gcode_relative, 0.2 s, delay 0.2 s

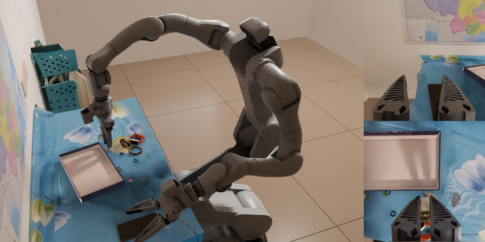R 424 -210 45, 0 0 -100, 20 -98 0, 31. L 424 336 95, 93 0 -38, 0 -100 0, 119. Base. Camera 525 1131 1060, -27 -78 -56, -94 33 0

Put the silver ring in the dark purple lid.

T1 G91 G1 X-0.4 Y-3.8 Z-5.8 A-0.3 B0.2 C-0.1 S31.4
